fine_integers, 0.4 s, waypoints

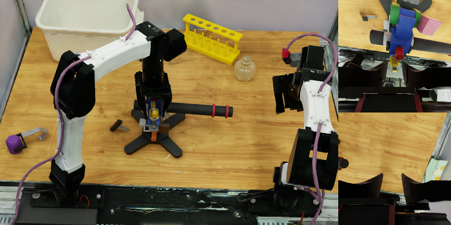R 239 -325 157, 56 9 -82, 17 -99 1, 55. L 200 66 173, -1 3 -100, 17 -98 -3, 42. Camera -668 0 1199, 64 2 -77, 3 -100 0
23896,-32487,15748,-29452,-2548,-9227,5495,19974,6617,17274,-30957,-2729,98,4249

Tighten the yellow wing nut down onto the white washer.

23848,-32457,15740,-29381,-2625,-9224,5550,19988,6637,17297,-30998,-2674,124,0
